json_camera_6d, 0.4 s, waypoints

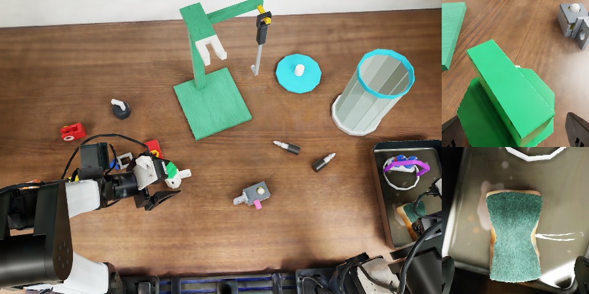R 467 163 800, -7 12 99, 95 -30 10, 90. L -121 74 876, 82 -11 56, 34 88 -34, 76. Camera 890, -1 -36 -93
{"right": {"position": [0.467, 0.163, 0.800], "rotation": [-0.313, -0.946, 0.091, 0.947, -0.303, 0.104], "gripper": 0.090}, "left": {"position": [-0.121, 0.074, 0.876], "rotation": [0.455, -0.469, -0.757, 0.344, 0.877, -0.336], "gripper": 0.076}}

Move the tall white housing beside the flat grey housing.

{"right": {"position": [0.467, 0.163, 0.800], "rotation": [-0.313, -0.945, 0.092, 0.947, -0.303, 0.104], "gripper": 0.090}, "left": {"position": [-0.122, 0.075, 0.883], "rotation": [0.475, -0.482, -0.736, 0.356, 0.870, -0.339], "gripper": 0.077}}
